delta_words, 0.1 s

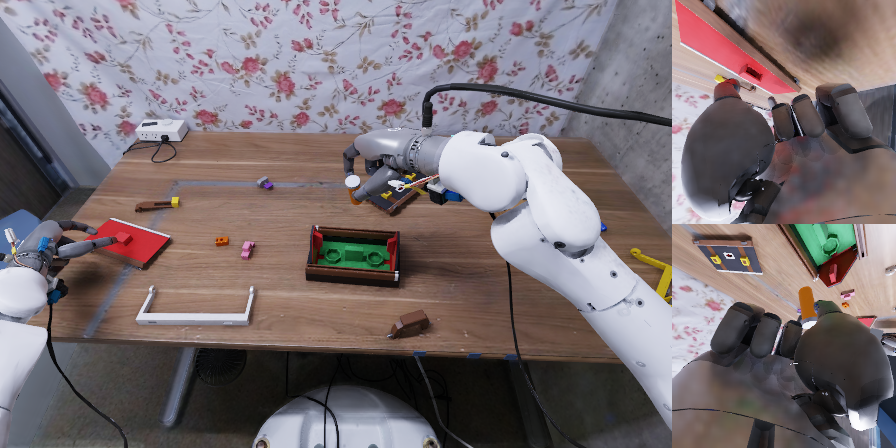R 27 395 460, -32 93 17, 13 21 -97, 20, tips -38 -146 234, -38 -177 235, -13 -138 139, 5 -143 129, 24 -149 124. L -519 558 486, 33 76 57, -91 9 41, 53, tips -61 137 227, -61 199 227, -25 148 130, -6 153 123, 13 163 111. Camera 617, -1 73 69, 100 1 0

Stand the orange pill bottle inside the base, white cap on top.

R left 13 down 25 away 2 tipnear 4 cw 5 tipleft 4 close 20t500500500i500501500 L right 0 open 3t500500500i500499500
